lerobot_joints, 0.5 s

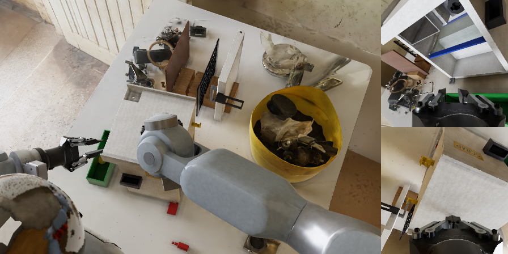R joints -113 -55 104 126 -25 27 -50, 410 52 273, 46 38 -80, -64 77 0, 0. L joints -27 21 97 -143 -13 12 -4, 344 214 114, 75 -38 -54, -66 -40 -64, 25. Camera 43 -229 1156, 40 22 -89, 47 -88 0
{"right_j1.pos": -113.2, "right_j2.pos": -54.7, "right_j3.pos": 103.9, "right_j4.pos": 125.5, "right_j5.pos": -25.5, "right_j6.pos": 26.9, "right_j7.pos": -50.2, "right_grip.pos": 0, "left_j1.pos": -26.8, "left_j2.pos": 20.7, "left_j3.pos": 97.2, "left_j4.pos": -142.8, "left_j5.pos": -12.7, "left_j6.pos": 12.2, "left_j7.pos": -3.7, "left_grip.pos": 25}

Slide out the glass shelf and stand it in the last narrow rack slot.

{"right_j1.pos": -113.6, "right_j2.pos": -55.0, "right_j3.pos": 103.3, "right_j4.pos": 125.6, "right_j5.pos": -25.0, "right_j6.pos": 27.3, "right_j7.pos": -50.5, "right_grip.pos": 0, "left_j1.pos": -20.6, "left_j2.pos": 15.9, "left_j3.pos": 102.9, "left_j4.pos": -135.5, "left_j5.pos": 9.3, "left_j6.pos": -0.5, "left_j7.pos": -20.8, "left_grip.pos": 24}
